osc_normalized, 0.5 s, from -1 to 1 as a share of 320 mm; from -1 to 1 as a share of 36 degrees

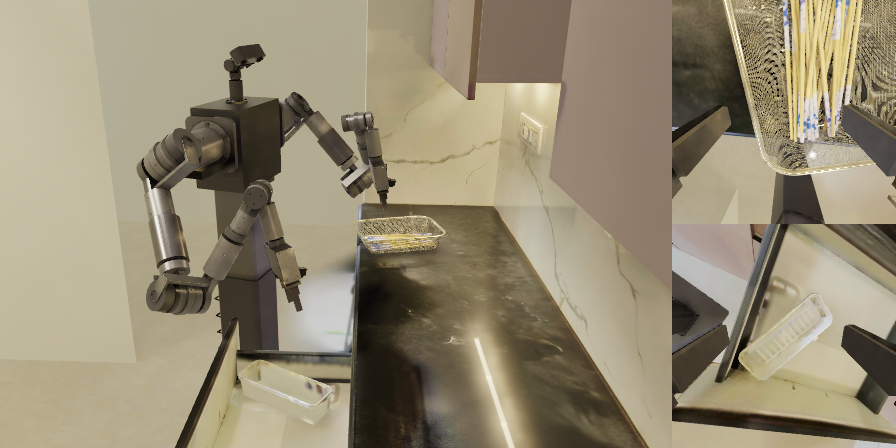R 376 -432 277, 28 -3 -96, 61 -77 20, 80. L 429 224 349, 16 8 -98, 39 -92 -1, 80. Camera 944 -1678 989, -32 88 -34, 94 34 0

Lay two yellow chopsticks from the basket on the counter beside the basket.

[0.000, 0.000, 0.000, 0.000, 0.000, 0.000, -0.98, -0.025, -0.110, 0.017, 0.009, -0.095, 0.176, -1.00]
